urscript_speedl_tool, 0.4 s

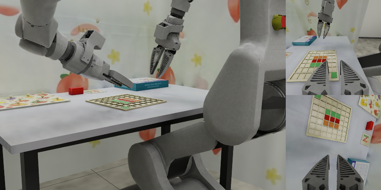R 57 132 1267, -30 94 15, -80 -34 50, 29. L -61 143 1007, 61 45 65, 73 1 -69, 44. Camera 230, 0 18 98, 100 -1 0

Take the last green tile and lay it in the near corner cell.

halt
